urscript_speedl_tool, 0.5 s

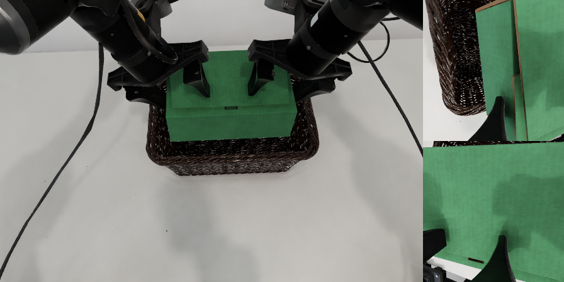R 74 423 332, -38 92 6, 93 38 4, 65. L -63 416 325, 38 92 7, 92 -39 -1, 64. Camera 625, -4 86 50, 100 5 0

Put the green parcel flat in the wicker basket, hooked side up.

speedl(in_tool([0.026, 0.002, 0.002, 0.00, 0.00, 0.00]), a=5) # right
rq_move(92) # right
speedl(in_tool([0.025, -0.001, 0.005, 0.01, 0.00, 0.00]), a=5) # left
rq_move(94) # left
